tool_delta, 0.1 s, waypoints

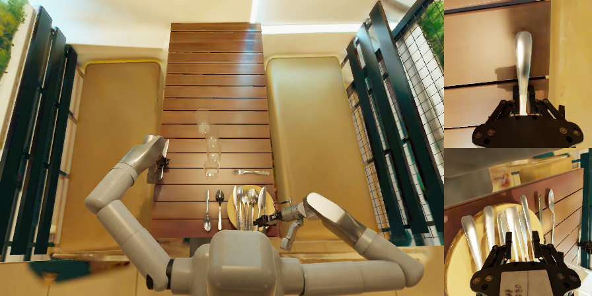R 174 1121 112, -70 69 -17, -71 -69 14, 26. L -290 1218 415, 1 100 0, -99 1 11, 11. Camera 1231, 1 92 39, 100 -1 0

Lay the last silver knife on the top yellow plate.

R500500500500500500499 L499502473500500498489
